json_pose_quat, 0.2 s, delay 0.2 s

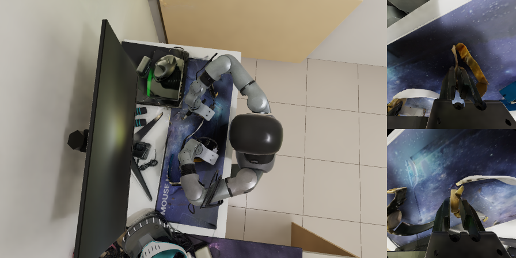R 222 -136 36, -20 3 -98, 46 89 -6, 15. L 172 53 42, -27 2 -96, 34 94 -7, 5. Camera 198 135 1058, 3 -18 -98, -99 -17 0
{"right": {"position": [0.222, -0.136, 0.036], "rotation": [0.099, -0.236, -0.967, 0.008], "gripper": 0.015}, "left": {"position": [0.172, 0.053, 0.042], "rotation": [0.136, -0.178, -0.975, 0.014], "gripper": 0.005}}

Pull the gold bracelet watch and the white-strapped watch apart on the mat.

{"right": {"position": [0.220, -0.139, 0.032], "rotation": [0.111, -0.240, -0.964, 0.022], "gripper": 0.000}, "left": {"position": [0.166, 0.053, 0.038], "rotation": [0.152, -0.177, -0.972, -0.014], "gripper": 0.000}}
